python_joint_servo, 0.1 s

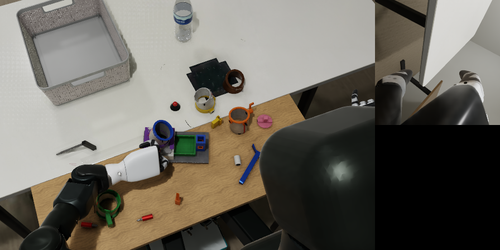R joints 8 -32 -17 -16 -100 4 12, 380 -517 117, 78 -42 -46, 57 19 80, 62, tips -19 31 218, -12 107 212, -21 60 145, -42 70 137, -64 81 133. L joints -57 43 -78 24 97 -4 57, 454 88 68, 34 -52 -78, -40 -84 38, 12, tips 25 101 183, 18 135 181, 26 99 132, 45 106 120, 66 117 112. Camera -4 184 1107, 44 -18 -88, -38 -93 0
right.servo_j([0.139, -0.557, -0.297, -0.285, -1.750, 0.072, 0.212])
right.gripper.move(0.062)
right.move_thumb(-0.019, 0.031, 0.218)
right.move_index(-0.012, 0.107, 0.212)
right.move_middle(-0.021, 0.060, 0.145)
right.move_ring(-0.042, 0.070, 0.137)
right.move_little(-0.064, 0.081, 0.133)
left.servo_j([-0.998, 0.755, -1.362, 0.416, 1.692, -0.070, 1.004])
left.gripper.move(0.012)
left.move_thumb(0.025, 0.101, 0.183)
left.move_index(0.018, 0.135, 0.181)
left.move_middle(0.026, 0.099, 0.132)
left.move_ring(0.045, 0.106, 0.120)
left.move_little(0.066, 0.117, 0.112)

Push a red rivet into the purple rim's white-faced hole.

right.gripper.move(0.069)
right.move_thumb(-0.019, 0.032, 0.218)
left.gripper.move(0.025)
